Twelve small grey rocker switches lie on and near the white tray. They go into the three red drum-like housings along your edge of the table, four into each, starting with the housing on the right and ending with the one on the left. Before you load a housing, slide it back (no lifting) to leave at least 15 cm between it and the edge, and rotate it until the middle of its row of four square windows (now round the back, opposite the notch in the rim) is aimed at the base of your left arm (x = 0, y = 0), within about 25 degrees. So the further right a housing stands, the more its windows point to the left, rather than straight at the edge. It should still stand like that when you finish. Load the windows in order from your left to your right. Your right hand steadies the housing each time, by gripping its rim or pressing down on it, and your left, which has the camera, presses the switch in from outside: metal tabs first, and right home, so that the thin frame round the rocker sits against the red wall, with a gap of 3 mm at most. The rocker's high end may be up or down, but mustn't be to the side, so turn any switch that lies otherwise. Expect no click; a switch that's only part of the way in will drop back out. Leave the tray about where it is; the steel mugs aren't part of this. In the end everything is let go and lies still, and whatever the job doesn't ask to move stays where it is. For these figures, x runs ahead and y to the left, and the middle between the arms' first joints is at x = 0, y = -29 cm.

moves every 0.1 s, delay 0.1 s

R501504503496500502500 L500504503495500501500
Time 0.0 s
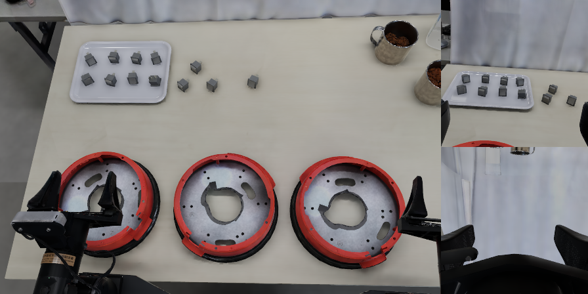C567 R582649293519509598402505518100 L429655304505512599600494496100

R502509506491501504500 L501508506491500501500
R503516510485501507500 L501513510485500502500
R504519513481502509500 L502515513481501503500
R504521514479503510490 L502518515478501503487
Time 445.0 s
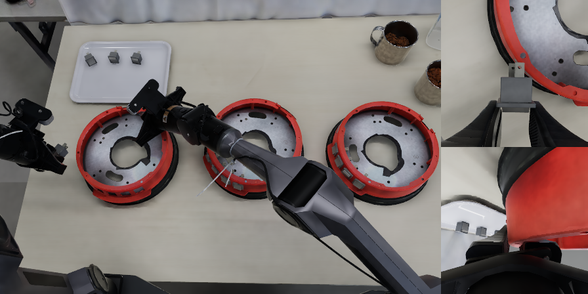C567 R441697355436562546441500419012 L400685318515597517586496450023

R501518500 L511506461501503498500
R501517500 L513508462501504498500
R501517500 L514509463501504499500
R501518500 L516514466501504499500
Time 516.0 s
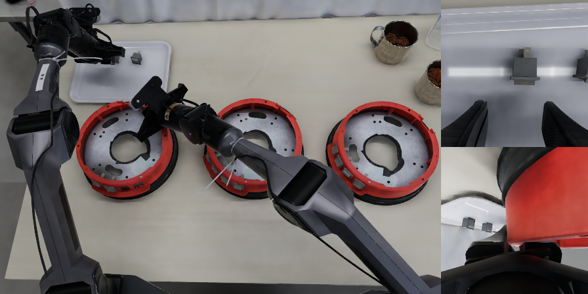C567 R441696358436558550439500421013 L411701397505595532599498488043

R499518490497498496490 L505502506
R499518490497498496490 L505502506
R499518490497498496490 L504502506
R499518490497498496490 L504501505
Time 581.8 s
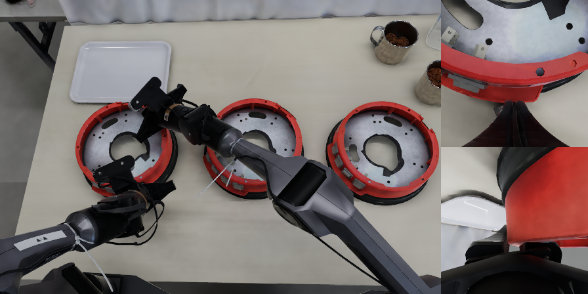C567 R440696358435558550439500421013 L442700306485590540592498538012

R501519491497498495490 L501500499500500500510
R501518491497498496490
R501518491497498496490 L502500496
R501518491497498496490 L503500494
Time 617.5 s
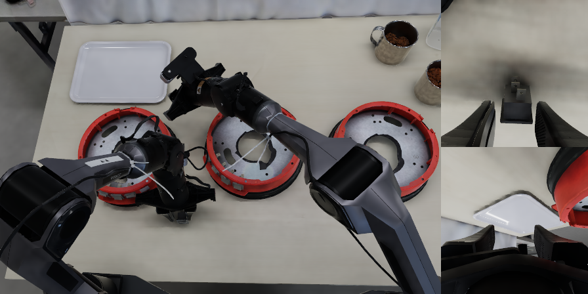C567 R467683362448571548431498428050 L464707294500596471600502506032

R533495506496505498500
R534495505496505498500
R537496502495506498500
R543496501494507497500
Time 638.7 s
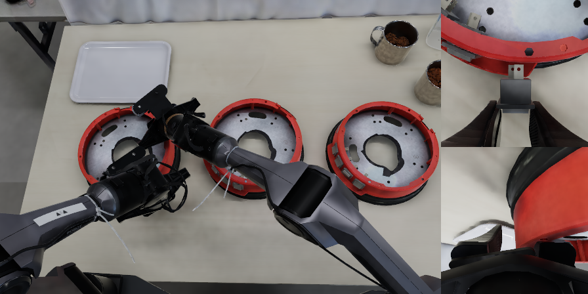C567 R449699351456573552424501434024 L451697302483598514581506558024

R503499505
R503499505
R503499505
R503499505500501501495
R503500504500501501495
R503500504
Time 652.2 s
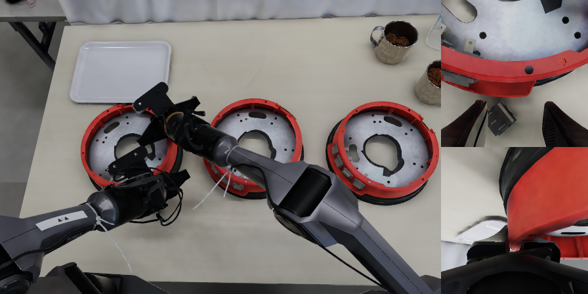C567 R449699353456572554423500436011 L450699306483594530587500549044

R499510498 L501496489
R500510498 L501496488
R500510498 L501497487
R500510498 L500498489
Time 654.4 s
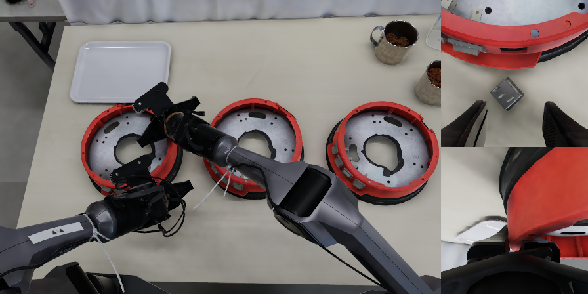C567 R449699353456572554423500436011 L452698300484595526591505540044

R499510498 L501503489492523505500
R500510498 L501503489493524504500
R500510498 L501502490493524504500
R500510498 L502502491493524504500
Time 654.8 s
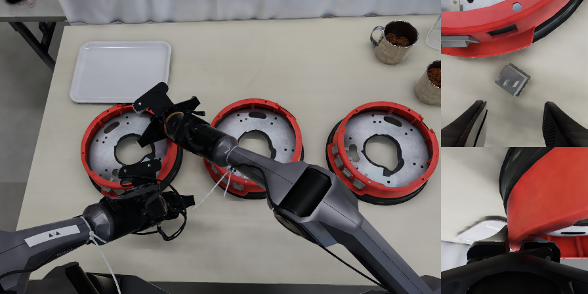C567 R449699353456572554423500436011 L452699296485596522598512516044

R500510498 L503502491493524504500
R500510498 L502502492493524504500
R499510498 L502502492493525504500
R500510498 L502502493494525504496
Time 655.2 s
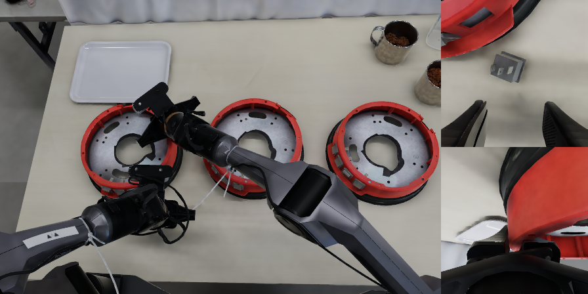C567 R449699353456572554423500436011 L452699294486597517598516489044

R500510498 L502501495494525504500
R500511498 L502501496494525504500
R500510498 L502502496494525504500
R500510498 L502502498494524503500
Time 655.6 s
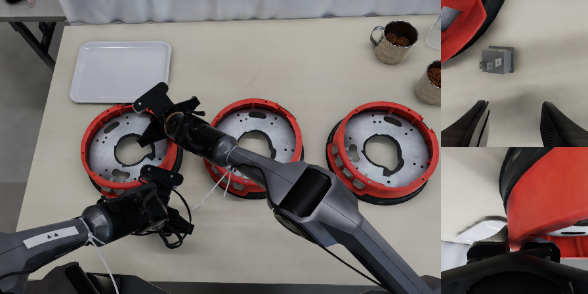C567 R449699353456572554423500436011 L452700292486598514591518462040

R500510498 L502502499495524503500
R499510498 L502502500495524504500
R500510498 L502502501495524505500
R500510498 L502502502495524505500
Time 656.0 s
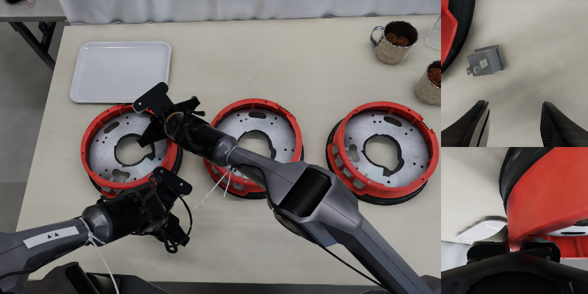C567 R449699353456572554423500436011 L452700291486598512577518439040

R500510498 L503503503495524505500
R500510498 L503503504494523505500
R500510498 L502503505494523505500
R500510498 L502502505495524505500
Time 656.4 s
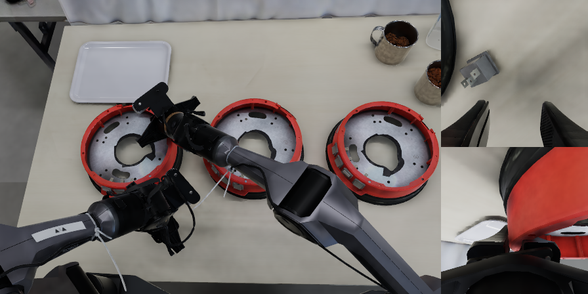C567 R449699353456572554423500436011 L453700291484598510557518420040

R500510498 L501503506495524505500
R500510498 L501503507495524506500
R500510498 L501503508495524506500
R500510498 L500503510495524506500
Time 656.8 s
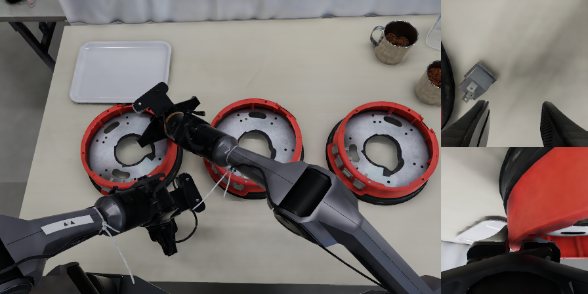C567 R449699353456572554423500436011 L453701292482598508534514407040

R499510498 L499503511495524506500
R500510498 L499503512495524507500
R500510498 L499503512495524507500
R500510498 L499504513495524507500
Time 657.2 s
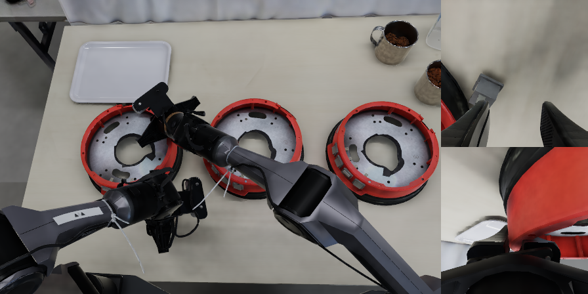C567 R449699353456572554423500436011 L453702294478597508509510401040

R500510498 L498504513495523507500
R500510498 L499503510497517506500
R500510498 L498503510497516506500
R500510498 L498503510496517506500
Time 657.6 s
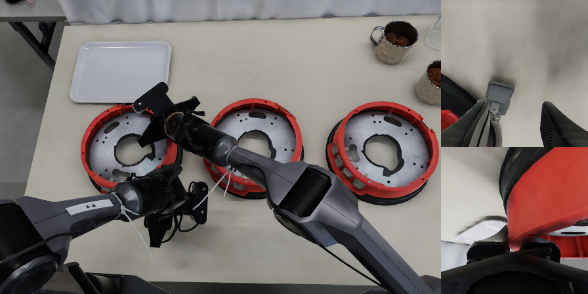C567 R449699353456572554423500436011 L452702297474596508488506401040

R500510498 L499503510496515505500
R500510498 L499503509496514504500
R500510498 L499503509497512504500
R500510498 L499502507498509504500
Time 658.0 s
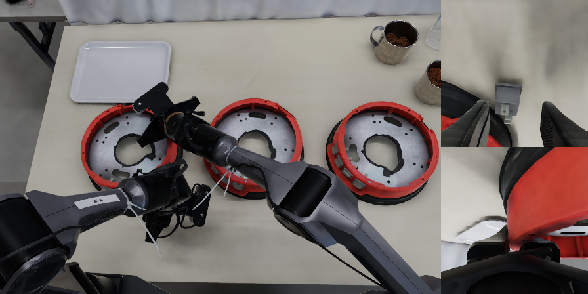C567 R449699353456572554423500436011 L452703299472596509473501404040

R500510498 L499502505499506503500
R500510498 L499501504499503502500
R500510498 L499502504
R500510498 L499502503
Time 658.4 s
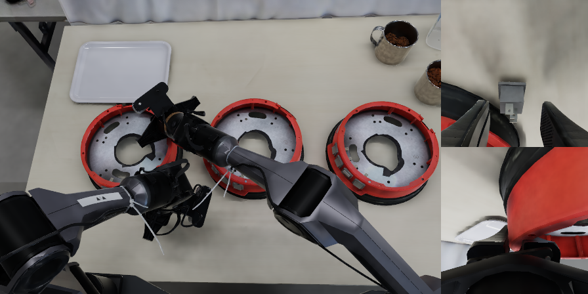C567 R449699353455572554423500436011 L452703300470595509470500405040

R500510498 L500502503
R500510498 L500501503
R500510498 L500500502
R500510498
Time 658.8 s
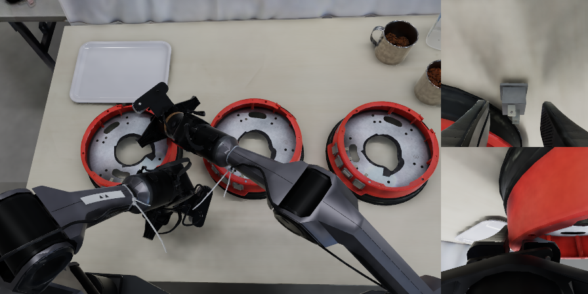C567 R449699353455572554423500436011 L452703300470595509469499405040

R500510498
R500510498
R500510498
R500510498
R500510498 L499506501501500499494
R500510498 L498510501501500499494
R500510498 L497512501
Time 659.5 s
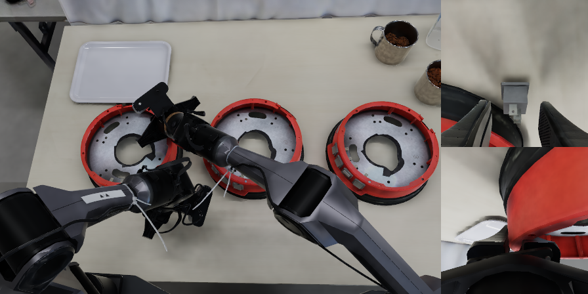C567 R449699353455572554423500436011 L452704301470595509468499405035

R500510498 L497511500502500499500
R500510498 L497510499
R500510498 L497510500
R500510498 L497510500
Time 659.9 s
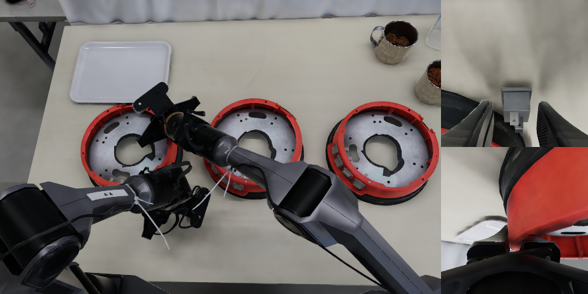C567 R449699353455571554423500436011 L451707301470595511467500406035

R500510498 L497508500
R500510498 L497507499
R500510498 L498505499
R500510498 L499503499
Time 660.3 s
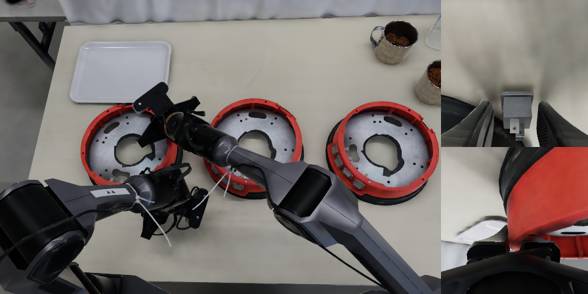C567 R449699353455571554423500436011 L450709301470595511467500406035

R500510498 L500502498
R500510498 L500502498
R500510498 L500502498
R500510498 L500502498
R500510498
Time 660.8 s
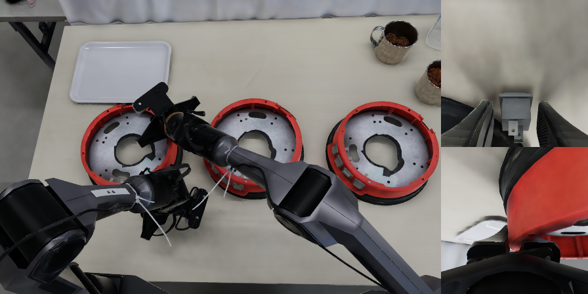C567 R449699353455571554423500436011 L450709301470595511467500405035

R500510498
R500510498
R500510498
R500510498
R500510498
R500510498
R500510498 L500500500500500500494
R500510498 L500500500500500500494
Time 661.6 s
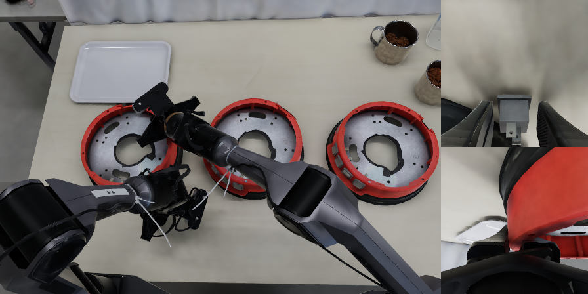C567 R449699353455571554423500436011 L449710301470595511468501405032

R500510498 L501500501500500500488
R500510498 L501500501500500500488
R500510498 L500500500500500500488
R500511498 L501500500500500500489
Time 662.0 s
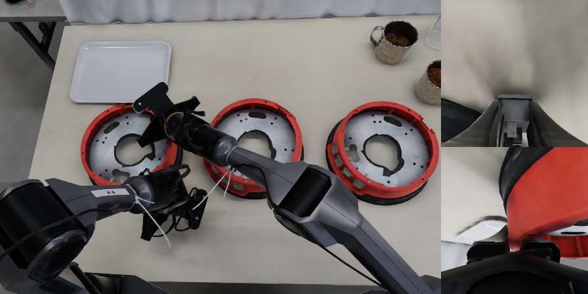C567 R449699353455571554423500436011 L449710301470595511468501405020

R500510498 L500500500500500500494
R500510498 L500500501500500500494
R500510498 L503497500500500500494
R500510498 L505495499500500500504
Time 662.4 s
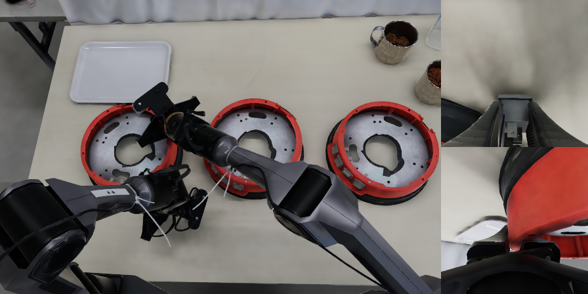C567 R449699353455571554423500436011 L450710301470595511468501405019

R500510498 L507494498
R500510498 L508494497
R500510498 L509494496
R500510498 L510494496
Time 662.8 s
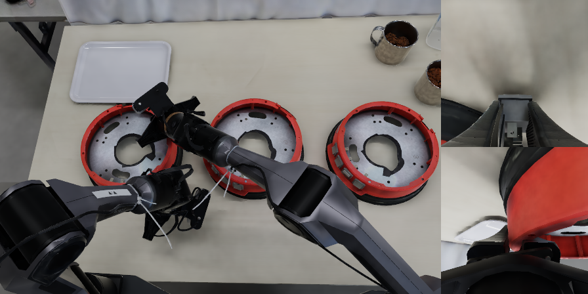C567 R449699353455571554423500436011 L451709301470595511467501406019

R500510498 L507495496
R500510498 L504496497
R500510498 L502497498
R500510498 L502497498
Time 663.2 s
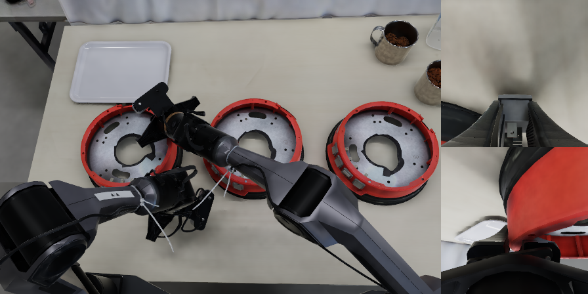C567 R449699353455571554423500436011 L453708300470595511467500406019

R500510498 L502497499
R500510498 L502497499
R500510498 L502498500
R500510498 L501498500
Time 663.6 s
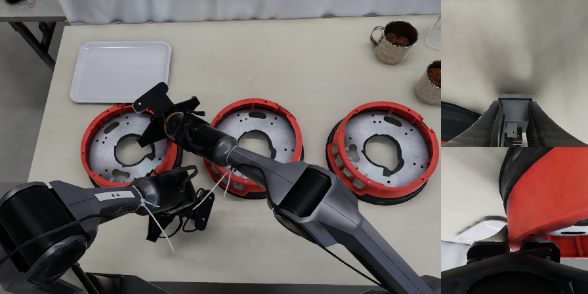C567 R449699353455571554423500436011 L453708300470595510468500405019

R500510498
R500510498
R500510498
R500510498
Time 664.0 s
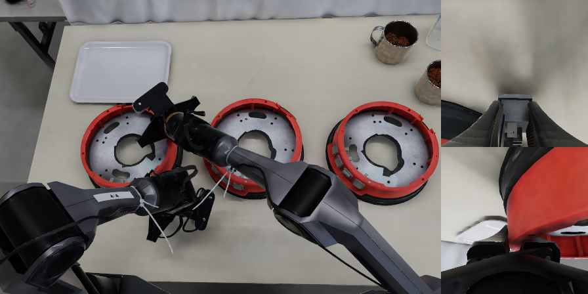C567 R449699353455571554423500436011 L453707300470595511468500405019

R500510498
R500510498 L502500500500508500500
R500510498 L504500500499516500500
R500510498 L506500499499523500500
R500510498 L506501499499526500500
R500510498 L506501500500527500500
